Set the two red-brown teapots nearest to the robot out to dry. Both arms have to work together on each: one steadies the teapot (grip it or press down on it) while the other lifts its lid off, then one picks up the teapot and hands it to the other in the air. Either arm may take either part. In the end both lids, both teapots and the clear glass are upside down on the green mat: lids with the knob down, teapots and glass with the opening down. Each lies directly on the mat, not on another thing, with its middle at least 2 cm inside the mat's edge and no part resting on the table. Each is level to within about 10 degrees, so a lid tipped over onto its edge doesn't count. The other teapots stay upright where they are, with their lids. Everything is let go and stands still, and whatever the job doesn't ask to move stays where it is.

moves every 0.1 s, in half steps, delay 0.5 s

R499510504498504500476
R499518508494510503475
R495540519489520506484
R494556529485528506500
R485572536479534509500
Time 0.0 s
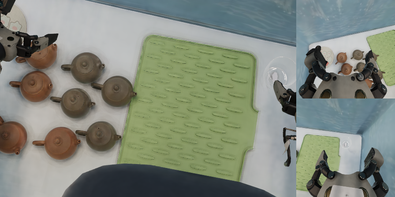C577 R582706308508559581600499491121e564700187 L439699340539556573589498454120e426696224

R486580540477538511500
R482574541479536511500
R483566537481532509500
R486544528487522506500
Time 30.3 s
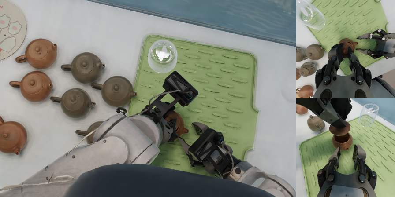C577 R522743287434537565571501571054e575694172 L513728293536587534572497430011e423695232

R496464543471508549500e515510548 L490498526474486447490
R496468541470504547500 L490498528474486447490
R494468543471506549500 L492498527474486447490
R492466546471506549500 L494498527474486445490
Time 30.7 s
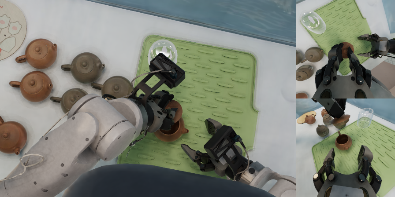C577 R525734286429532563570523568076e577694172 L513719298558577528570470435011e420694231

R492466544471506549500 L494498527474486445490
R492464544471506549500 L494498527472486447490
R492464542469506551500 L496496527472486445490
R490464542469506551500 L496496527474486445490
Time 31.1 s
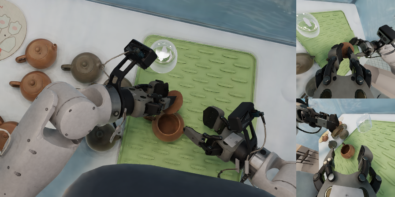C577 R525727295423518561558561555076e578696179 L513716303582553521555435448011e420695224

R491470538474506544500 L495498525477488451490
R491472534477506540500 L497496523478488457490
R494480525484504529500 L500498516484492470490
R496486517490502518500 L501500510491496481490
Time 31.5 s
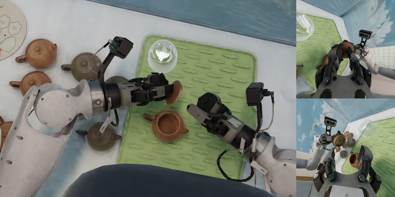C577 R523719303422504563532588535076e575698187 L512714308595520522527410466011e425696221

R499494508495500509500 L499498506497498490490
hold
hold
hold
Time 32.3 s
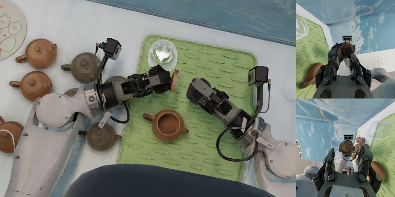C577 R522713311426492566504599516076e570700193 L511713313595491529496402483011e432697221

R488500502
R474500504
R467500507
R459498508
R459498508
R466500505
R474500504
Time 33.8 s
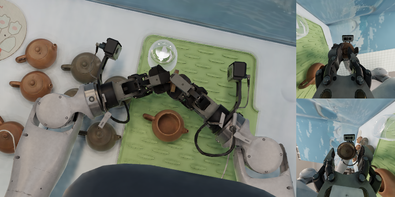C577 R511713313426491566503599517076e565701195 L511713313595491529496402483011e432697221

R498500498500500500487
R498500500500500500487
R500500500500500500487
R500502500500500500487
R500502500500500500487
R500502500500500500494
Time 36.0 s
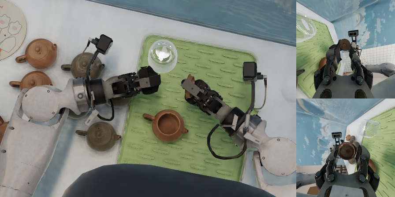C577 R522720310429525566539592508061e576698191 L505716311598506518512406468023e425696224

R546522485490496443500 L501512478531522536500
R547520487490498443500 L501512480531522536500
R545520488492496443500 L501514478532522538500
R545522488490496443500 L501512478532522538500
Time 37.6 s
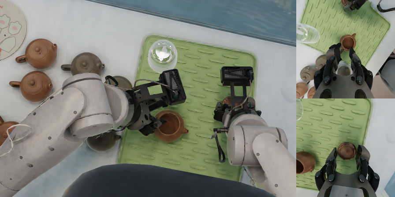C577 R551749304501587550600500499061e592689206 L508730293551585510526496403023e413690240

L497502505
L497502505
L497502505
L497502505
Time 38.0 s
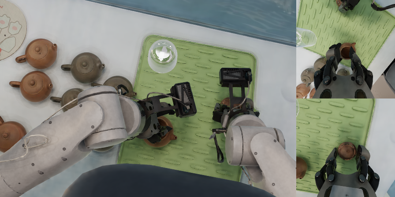C577 R551750304501587550600500499061e591690205 L511734290549586511523499403023e413690242

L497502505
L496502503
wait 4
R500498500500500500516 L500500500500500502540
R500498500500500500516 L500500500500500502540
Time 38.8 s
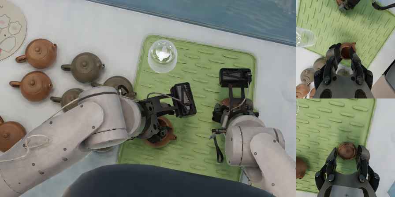C577 R551751304501587550600500499061e591690205 L510734291549587512524500403023e413690242

R500498500500500500512 L500500500500502500540
L500500498500500500540
R500496500 L491506493500498500535e481492507
R500492500 L484510488500496500521e472490500
R502476502503498504500 L482528486500498500507
R505462503507498505500 L486540486
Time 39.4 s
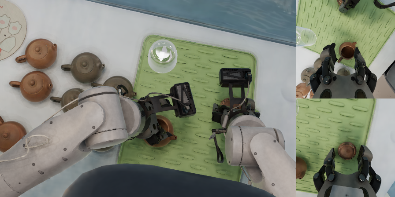C577 R551750304501587550600500499076e591690205 L510734291548587512524500403065e413689242

R511446505516496514500 L488556488498498502500
R510438503521492521500 L497560492
R520442501524492525500 L503550493
R520448501526492525500 L505536493
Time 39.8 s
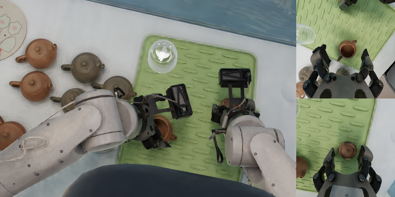C577 R551749304499586550600501500076e592690204 L508736290549586514526501403099e410689242

R518468497519496518500 L503520495
R513482494510498511500 L501512496
R505494495505498505500 L503506495
L503502495
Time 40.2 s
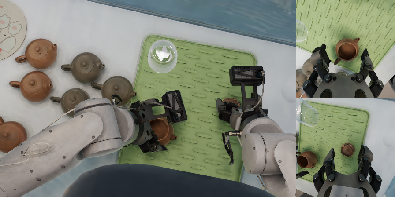C577 R552736306484577562599515506076e596687197 L507747289547587514527501404099e409689239

L503500495
L501500496
L501500496
L501500496
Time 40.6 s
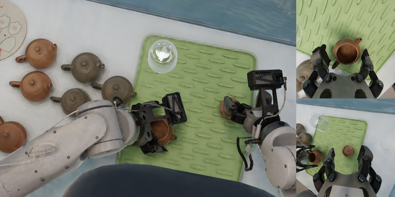C577 R554731306476569569597523511076e599685190 L507749289547587514527501404099e410689239

L503500495
L503500495
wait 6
R498500500500500500530 L500500500500500500460
R498500500500500500530 L500500500500500500460
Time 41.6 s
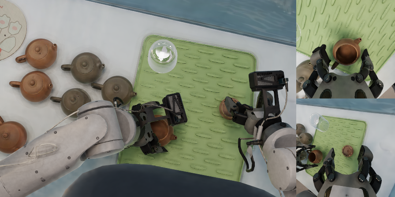C577 R554731306476569569597523511076e599685189 L507749289548587514527500404099e410689239

R498500500500500500520 L500500500500500500460
L500500500500500500460
L500488500500500500460
L500478500500500500460
R498496500502498502500 L501456506495496495490
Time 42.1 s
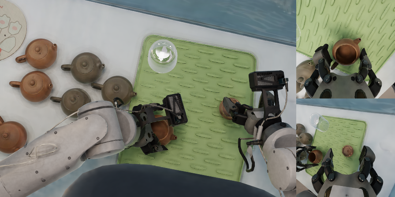C577 R554731306476569569597523511103e599685189 L507749288548587513527500404085e410689239

R496494499505498503500 L499442510489494494490
R489486495510496511500 L503438518478488489490
R483482492514494516500 L509440523469482484490
R476474489523492523500 L510452529461476479490
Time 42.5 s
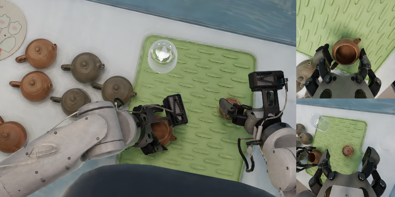C577 R554731306476569569597523511106e599685189 L507748288547587513526500404085e410689239

R470470486528490528500 L510462531454474476490
R469470482529490532500 L509468533452474477490
R469470484529490534500 L509468533452474477490e508492529
R469470484531488534500 L509468531450472477490e502490530
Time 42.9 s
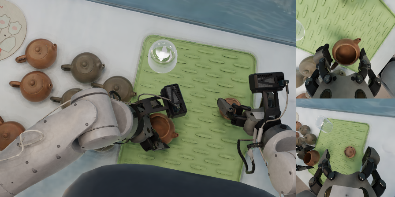C577 R551728306469561573594529516106e599685186 L508737288553585502533482407085e411689241

R469470484531488532500 L505470534452474479490
R470470486529490532500 L507470531452474479490
R466468487531490534500 L510468529450474477490
R466470489529490532500 L510468529450474477490e506496513
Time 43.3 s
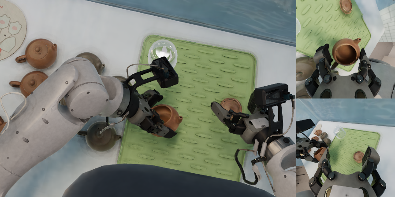C577 R543720304451534580584544533106e598685179 L511729292568571485541445427085e415690244

R467472493526490529500 L510468529450474477490e500494514
R472476500522492523500e460528520 L506472529452474479490
R472484504517494518500 L506472529450474479490
R477492507510498511500 L510470527450474477490
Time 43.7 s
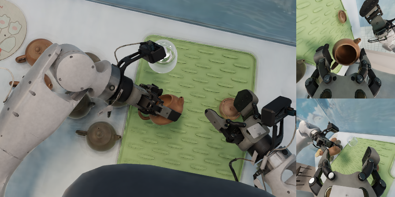C577 R536711301439500579568552552106e593687177 L513723297582552476540418460085e417689247

R479498511505500507500 L510472525450474475490
R483500510 L507474523454476478490e506506487
R487502510e507500517 L507478519459480482490e500504488
R493500507e514496514 L502488512472488488490
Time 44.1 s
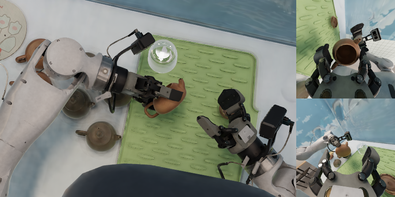C577 R530706299436477574555553564106e587692180 L515716303593529478529404499085e419690247

R494502503 L501494508483492492490
L501496508492494497490
L501498504
hold
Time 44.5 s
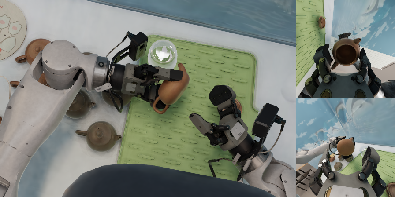C577 R526706301437473573553554565106e583694183 L517710307599507487511406534085e422691244

hold
L498498502
L498498502
L500498502
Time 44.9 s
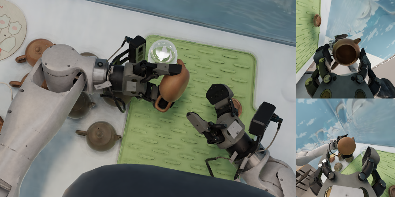C577 R525706301437474573553553566106e584694184 L517710308599504491507409541085e423692243

hold
R495502505
R487502510
R470504518
R459504526
R452506529
R450504531
R459504524
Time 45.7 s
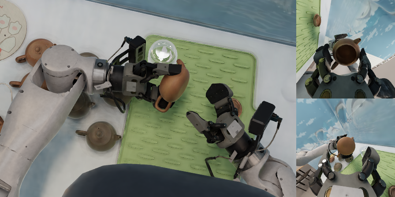C577 R525706302437474573554553565106e583695185 L517710308600504491507409541085e423692243

R470502518
R483502510e498500516
R491500505e504498512
hold
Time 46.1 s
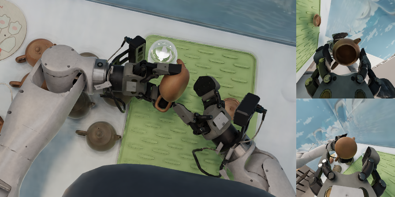C577 R516708308437474573554553565106e579697190 L517710308600503491507409541085e423692243

hold
hold
hold
R500500502500500500460
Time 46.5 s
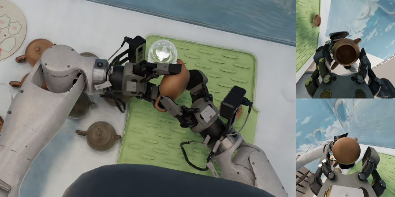C577 R512708310437474573553553566106e576698193 L517710308600503491507409541085e423692243

R500500502500500500460
R500500500500500500460
R500500500500500500460
R500500500500500500460
R500500500500500500460
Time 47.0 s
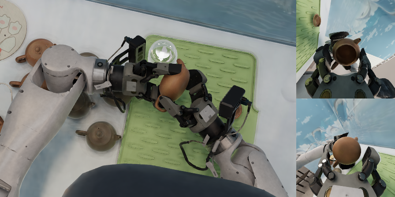C577 R512708310437474573553553566095e576698194 L517710308600503491507409541085e423692243

hold
hold
L500500500500500500516
L500500500500500500516
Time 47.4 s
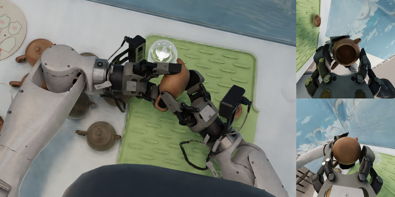C577 R512708310437474573553553566085e576698194 L517710308600504491507409541085e423692243

L498500500500500500514
hold
R502498500 L485506510
R504498497 L472508518e479488519
R512502498495500495490 L443518524505498509500e458484518
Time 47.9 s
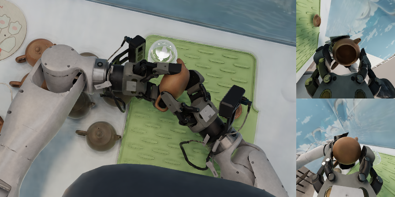C577 R512708310437474573553553566085e576698194 L517710308600503491507409541096e423692243

R520508501490502489490 L424526521511498519500
R529516508482504476490 L408526507520496529500
R534526513475506469490 L400526490526496539500
R537528521470506462490 L392530477531496548500
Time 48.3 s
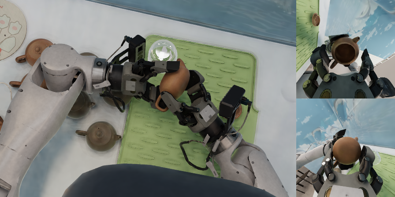C577 R512708310437474573554553566085e577697193 L515709309600502491505409541099e420691243

R536534525465506456490 L391528469534494552500
R537528529467506456490 L388526466536494551500
R537526531469506456490 L390528463536496551500
R535530533467508454490 L390528463534496554500
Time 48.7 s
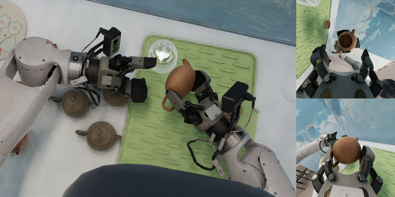C577 R517713312436494577563552557085e582696192 L498713311598521494522407530099e407687242

R533530534467508456490 L389526461534496554500
R529526534468506458490 L389524461534496552500
R529528536465506456490 L389526461534496552500
R530528538467506456490 L391526461534496552500e463428423
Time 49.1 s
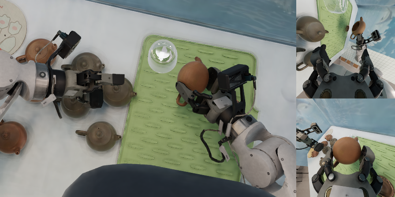C577 R525723317445534576582542540085e587693196 L477718305584554507554416508099e388677230

R528528538470506458490 L391524459532496552500e476434419
R519538536475504467490 L391522459531494550500
R511544533482502476490 L393522459531494550500
R505548521490502485490e462500534 L400530454523496545500
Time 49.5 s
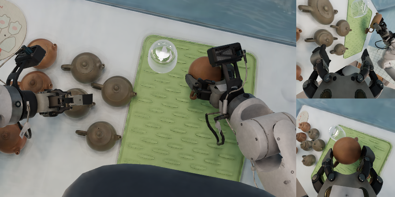C577 R533732322467569564594522526085e587690210 L455722300558576528581441492099e375662217

R500546514495500495490e468506515 L408534453514498538500
R495536507 L423538456500498526500
R498528500 L439538458490500518500e503482477
R496516501 L456530472490500512500e502492488
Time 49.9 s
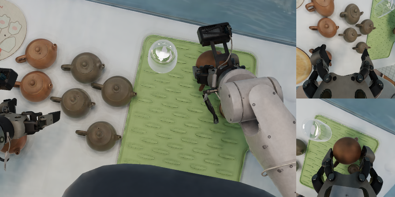C577 R539741329488585551598502520085e583687225 L433726294526582550596478485099e370650203

R496510499 L471522482491498505500
R498504498 L487510494
L493504497
L496502499
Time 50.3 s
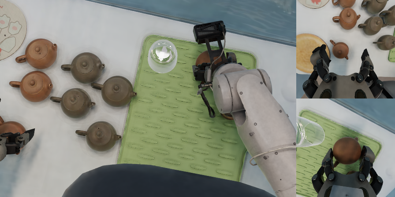C577 R539748331490586549598500520085e579688228 L418732286509585553599498485099e370643196

L496502499
hold
hold
hold
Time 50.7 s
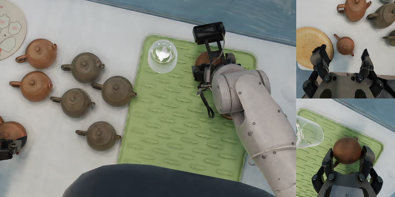C577 R539749331490587549598500520085e578688228 L415734283507587549599500486099e370642194

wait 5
R498500500500500500516 L500508502
R498500500500500500516 L501516504
R500498500500500500514 L501532506
L501542510
R500486500 L501550508500498500500
R500474498 L501552510
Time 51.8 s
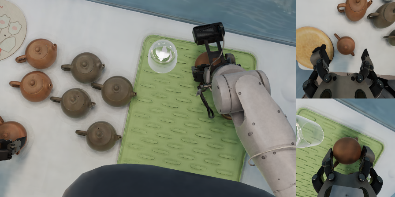C577 R539749330490587549598500520086e578688228 L414735283507587549599500486099e370643195

R499450490508494503500 L501544508
R499436482515488508500 L501530506
R501440467518482510500 L503516504e509520495
R503446461520480509500 L502510502e509516493
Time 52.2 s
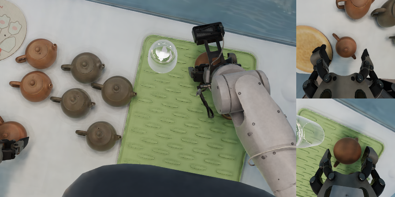C577 R538748330490587549598500520100e579688228 L414743284507587549599500486099e371646198

R503464467515486508500 L502504502
R505478475511490506500
R502492486505494503500
R503498493
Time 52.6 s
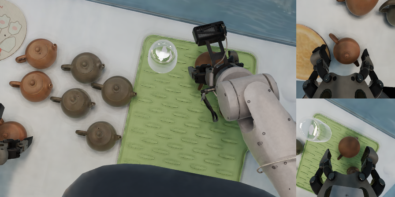C577 R537737327481581555596503529100e584688223 L414750285507587549599500486099e371651200

hold
hold
hold
hold
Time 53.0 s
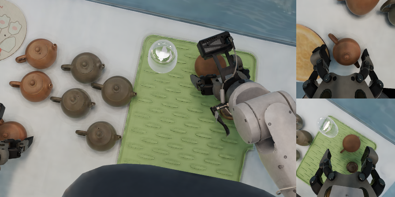C577 R537731322473575560593504537100e590688216 L414750285507587549599500486099e372652199

L500500500500498500460
L500500500500498500460
L500500500500500500460
L500500500500500500460
L500496500500500500460
L500492500500500500460
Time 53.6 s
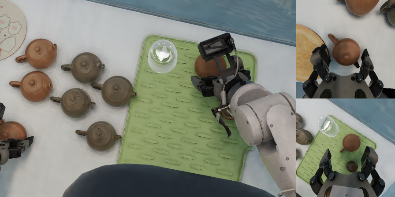C577 R537731322473575560593504537100e591688215 L414750285507587549599500487089e372652199

L502468500
L502444500
L500422502
L500412500
